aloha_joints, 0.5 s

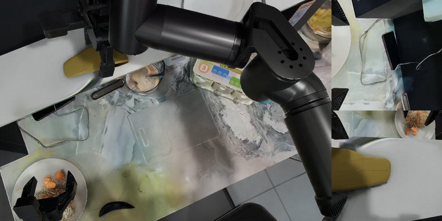R joints -96 -6 83 -61 -24 54 72, 564 66 331, 0 34 -94, 100 -3 -1, 93. L joints 29 8 24 -129 -1 37 -36, 376 341 109, 79 -19 -58, -25 -97 -2, 103. Camera 215 20 1021, 21 -10 -97, -41 -91 0
[0.510, 0.139, 0.427, -2.257, -0.019, 0.651, -0.630, 1.00, -1.683, -0.102, 1.450, -1.061, -0.425, 0.945, 1.260, 0.90]

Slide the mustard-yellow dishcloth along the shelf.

[0.510, 0.139, 0.427, -2.257, -0.019, 0.651, -0.630, 1.00, -1.708, -0.052, 1.484, -0.999, -0.406, 0.949, 1.288, 0.90]
